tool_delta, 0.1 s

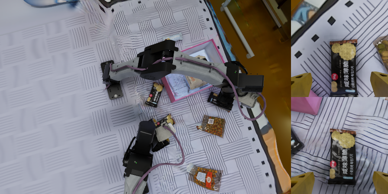R 62 724 -31, 45 81 37, 59 4 -81, 70. L 377 715 107, 45 87 -20, -45 2 -89, 68. Camera 804, 0 99 16, 100 0 0

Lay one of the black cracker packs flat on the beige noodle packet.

R500500500500500500499 L500501505501500499501
